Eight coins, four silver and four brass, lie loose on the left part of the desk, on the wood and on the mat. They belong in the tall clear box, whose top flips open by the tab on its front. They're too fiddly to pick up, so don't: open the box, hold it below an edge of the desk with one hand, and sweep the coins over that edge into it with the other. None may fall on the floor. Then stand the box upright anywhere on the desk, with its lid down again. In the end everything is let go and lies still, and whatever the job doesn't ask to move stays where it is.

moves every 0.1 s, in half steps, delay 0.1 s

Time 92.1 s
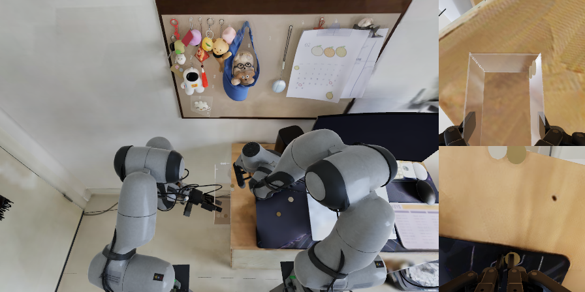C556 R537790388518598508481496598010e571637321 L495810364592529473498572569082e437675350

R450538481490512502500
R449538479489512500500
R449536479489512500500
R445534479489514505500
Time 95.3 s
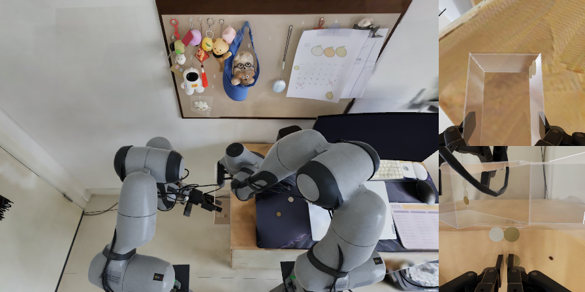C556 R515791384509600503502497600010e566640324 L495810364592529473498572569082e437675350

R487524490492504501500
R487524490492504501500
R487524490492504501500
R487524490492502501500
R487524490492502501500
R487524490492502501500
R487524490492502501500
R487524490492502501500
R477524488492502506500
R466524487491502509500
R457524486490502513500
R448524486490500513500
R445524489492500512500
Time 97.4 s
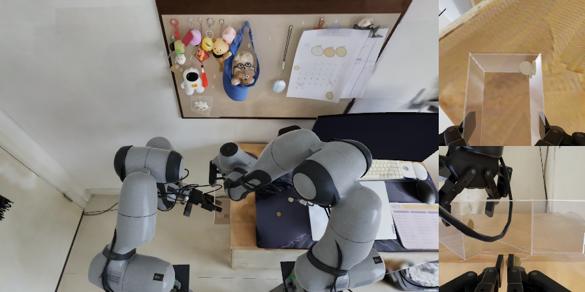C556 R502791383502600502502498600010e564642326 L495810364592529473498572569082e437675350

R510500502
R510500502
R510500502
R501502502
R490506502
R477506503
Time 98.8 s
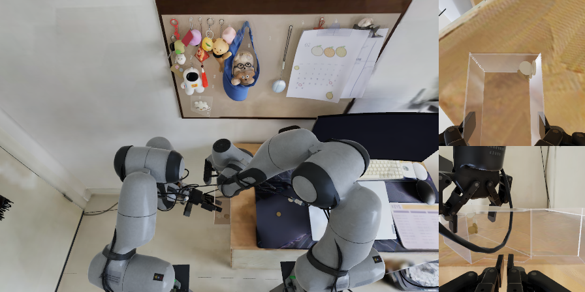C556 R501786383507600500505499600002e563641323 L495810364592529473498572569082e437675350

R589476445498500490500
R592476442498500490500
R592476442498500490500
R593476443500500491498
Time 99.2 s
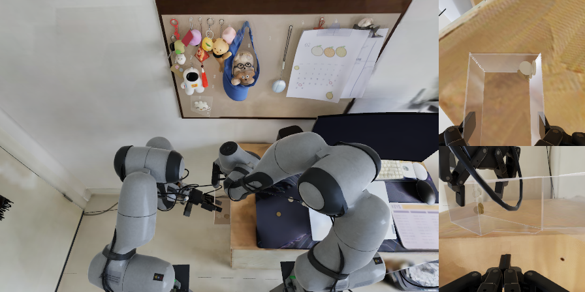C556 R514785376512599499506501600002e565637317 L495810364592529473498572569082e437675350

R593476443500500491498
R590476447501500493498
R590476447
R593476448504500498498
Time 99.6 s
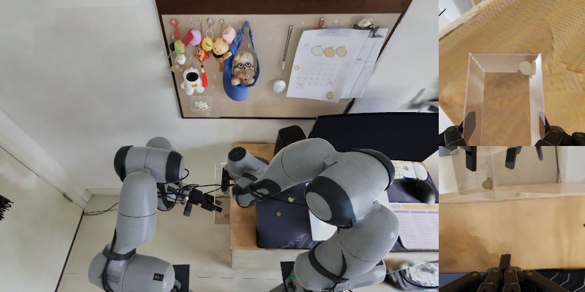C556 R526785368517598497507502600002e567633309 L495810364592529473498572569082e437675350

R592478451
R595478452
R595478452
R592478455
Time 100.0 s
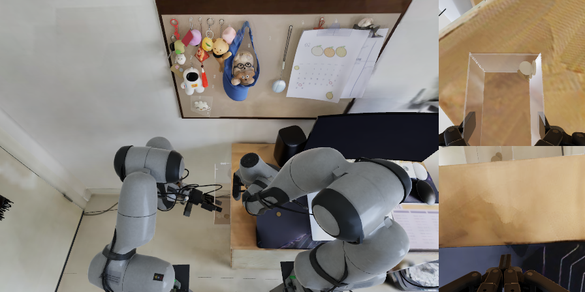C556 R538785361518598497508502600002e569629300 L495810364592529473498572569082e437675350

R592478455
R588478457
R580480463
R568480470
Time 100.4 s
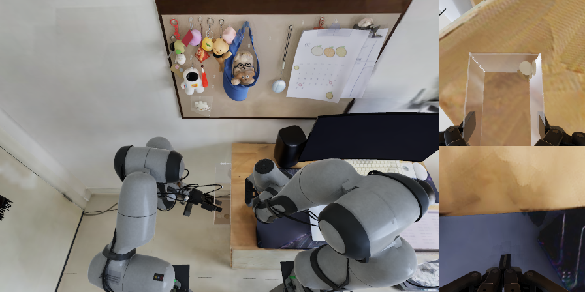C556 R550784354518598497508502600002e571627292 L495810364592529473498572569082e437675350

R555482476
R545482482
R537484486
R532484488
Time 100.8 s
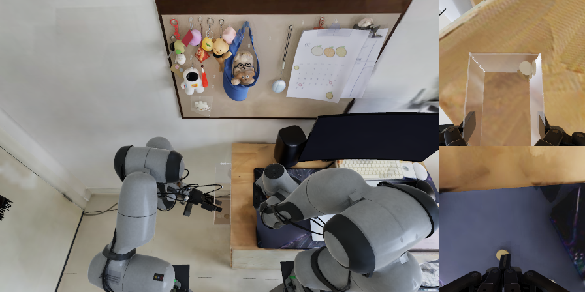C556 R557784351518598497508502600002e572627286 L495810364592529473498572569082e437675350

R529484492
R527484492
R527484492
R525484493
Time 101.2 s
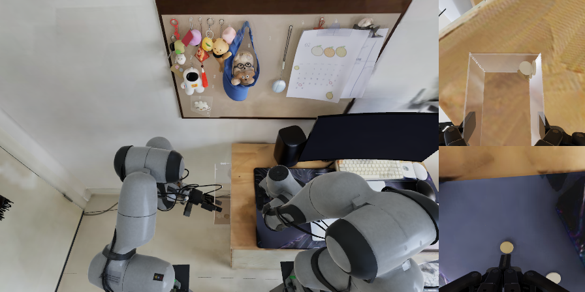C556 R560784349518598497508502600002e572626283 L495810364592529473498572569082e437675350

R522484495
R517484499
R513486501
R510486502
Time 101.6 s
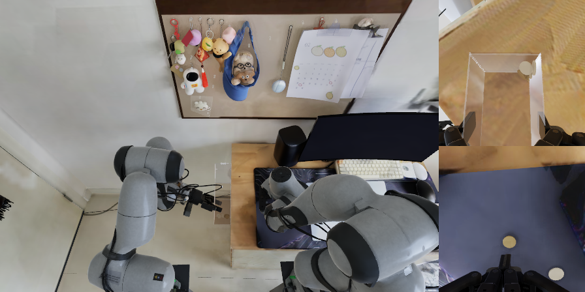C556 R562783348519598497508501600002e572626282 L495810364592529473498572569082e437675350

R510486502
R508486503
R508486503
R508486503
R508486503
R508486503
R510486502
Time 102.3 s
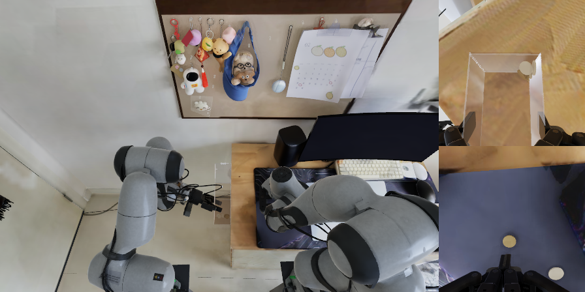C556 R562783348518598498507501600002e572626280 L495810364592529473498572569082e437675350

R507490501
R504494500
hold
hold
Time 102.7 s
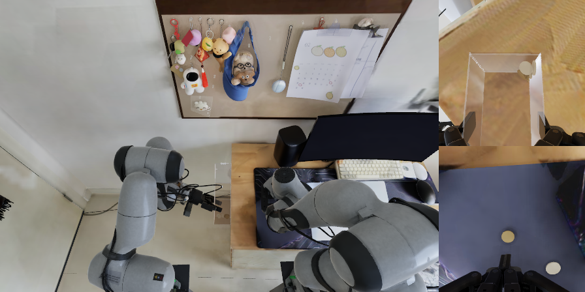C556 R563782348518598499507499600002e573626277 L495810364592529473498572569082e437675350

hold
hold
R495512502
R491522504
R491534504
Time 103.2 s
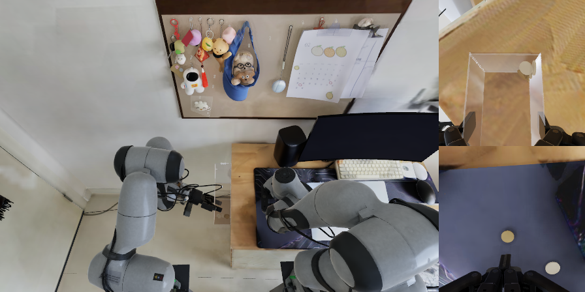C556 R563782349517599500507498600002e572626278 L495810364592529473498572569082e437675350

R492544501
R490550498
R488550497493502499498
R485548496493502499498
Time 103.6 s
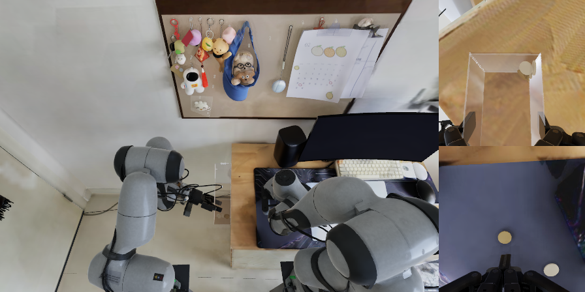C556 R564785349518598501506497600002e572626282 L495810364592529473498572569082e437675350

R483542501494502501498
R481540506
R480538509
R476538511
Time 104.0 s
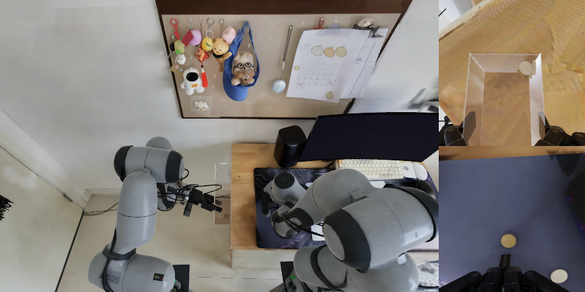C556 R565788348519598501506498600002e572627288 L495810364592529473498572569082e437675350

R473538512
R460532518
R450528524
R438524532
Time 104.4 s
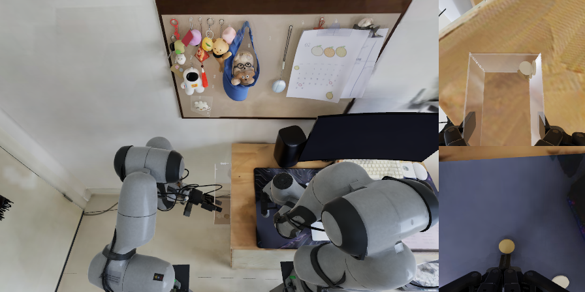C556 R564790349518598500506498600002e573627293 L495810364592529473498572569082e437675350

R500500500500500500498
R500500500
R509502491
R507500495
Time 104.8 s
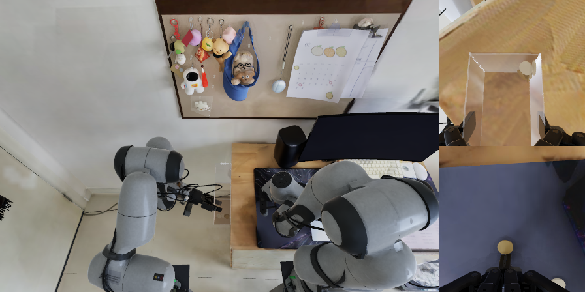C556 R563790349518598500506498600002e573627293 L495810364592529473498572569082e437675350

hold
hold
hold
R501490497
R499482498
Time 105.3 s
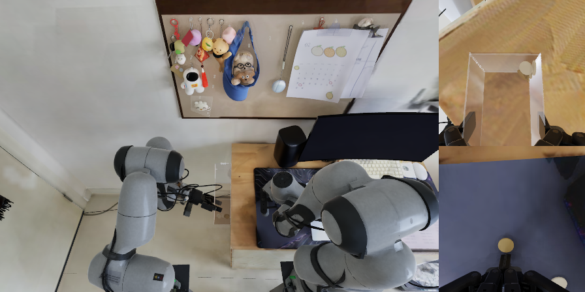C556 R564790349518598500507499600002e573627292 L495810364592529473498572569082e437675350

R491478500
R484478498
R479480496498498496498
R481486496
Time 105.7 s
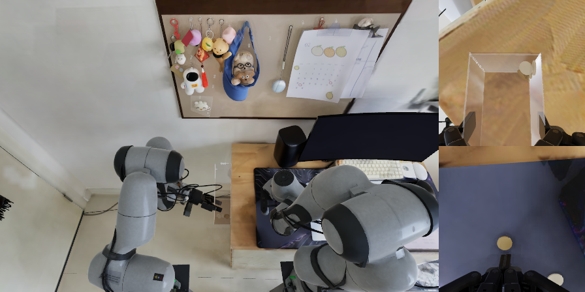C556 R562788350517599500507498600002e572627289 L495810364592529473498572569082e437675350

R481494496
R481500497497500499498
R479506498
R482506499
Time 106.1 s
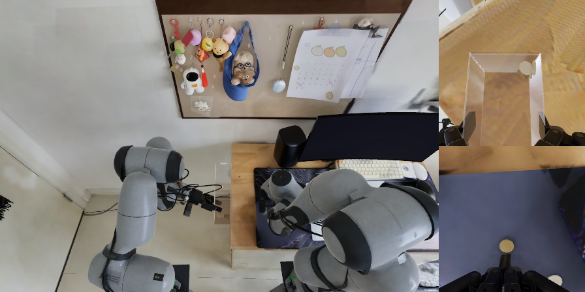C556 R561787349517598500506498600002e571627287 L495810364592529473498572569082e437675350

R482506499
R482506499
R482506499
R485506500
R487506501
R490506502
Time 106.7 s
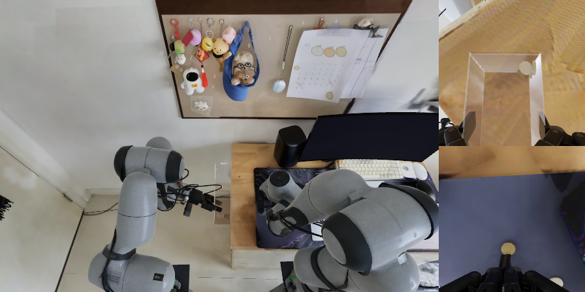C556 R559787349518598501506498600002e571627287 L495810364592529473498572569082e437675350

R495506502
R495506502
R495506502
R495506502
R495508502
R494508501
R494508501
R496508500
R496506500
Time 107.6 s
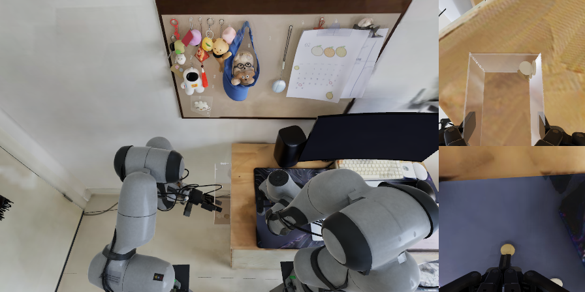C556 R559787349518598500506499600002e571627287 L495810364592529473498572569082e437675350

R496506502
R496506502
R496512502
R497516499
R497522499
R499526503
R498528505
R499530507
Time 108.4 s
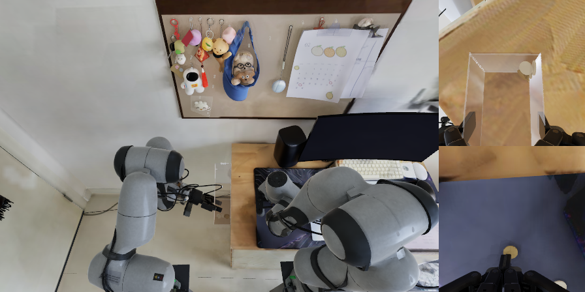C556 R559789348519598500507499600002e571627290 L495810364592529473498572569082e437675350

R495528509
R491526510
R482522514
R475522513
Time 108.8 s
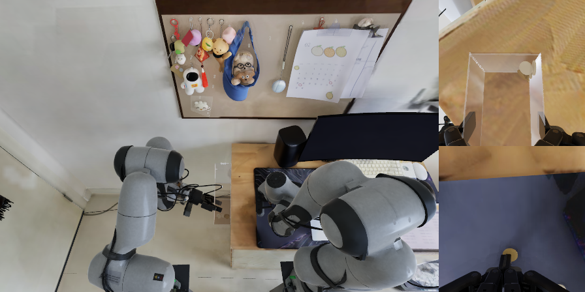C556 R559790350520598500507498600002e572628294 L495810364592529473498572569082e437675350

R463524516
R454524520495500504498
R446526522495500502498
R442528523493500503498
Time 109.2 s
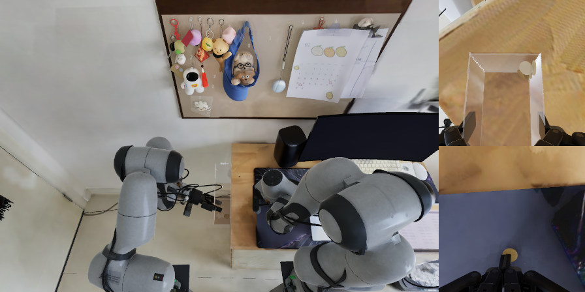C556 R554790353519598502507497600002e572628297 L495810364592529473498572569082e437675350

R438528523493498503498
R436528524493498503498
R435530522495498502498
R436530524495500502498
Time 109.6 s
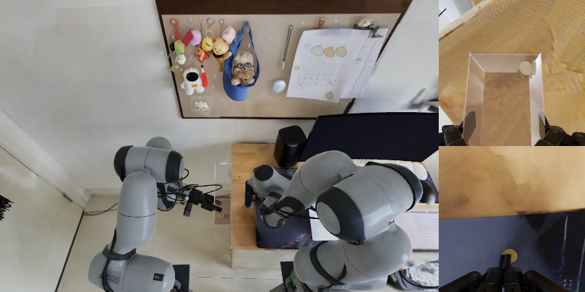C556 R546790358519598501507497600002e571630302 L495810364592529473498572569082e437675350

R438530523495500502498
R440530522493498503498
R445530520493498503498
R451532517495500502498
